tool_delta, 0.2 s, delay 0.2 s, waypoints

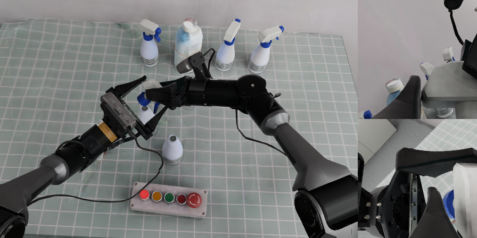R -32 608 372, -94 29 20, 35 64 68, 55. L -39 613 364, 74 -13 66, 65 35 -67, 74. Camera 861, 3 90 44, 100 -3 0

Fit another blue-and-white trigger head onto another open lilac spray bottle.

R501500500499501501460 L501500500500500500489
